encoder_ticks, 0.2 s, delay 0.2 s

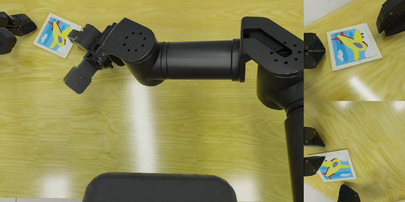R joints -75 -7 103 -86 8 28 38, 465 220 34, 33 47 -81, 46 67 58, 20. L joints -38 57 -31 -67 -31 -44 -58, 517 367 27, 36 -32 -87, -66 57 -49, 0. Camera 152 -7 857, 17 2 -99, 1 -100 -2
1199,1965,3215,1064,2137,2365,2483,20,1611,2697,1690,1290,1701,1546,1392,0

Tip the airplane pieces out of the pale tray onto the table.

1204,1971,3210,1076,2167,2353,2506,20,1594,2692,1681,1307,1694,1528,1393,0
